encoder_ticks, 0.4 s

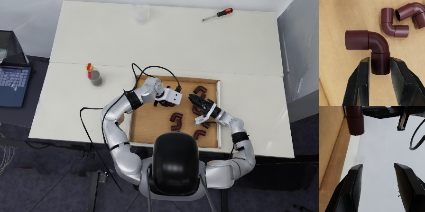R joints -23 -46 20 15 -61 -45 -24, 319 -80 118, 53 85 -1, -11 8 99, 35. L joints -86 42 -75 8 -25 30 -66, 299 20 88, -7 -37 -93, -95 31 -5, 22. Camera -24 53 1003, 32 0 -95, 5 -100 2
1788,1530,2279,2223,1353,1534,1780,35,1066,2526,1190,2142,1766,2390,1295,22

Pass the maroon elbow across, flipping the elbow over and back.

1773,1546,2302,2213,1351,1522,1792,36,1044,2522,1307,1975,1635,2783,1481,9
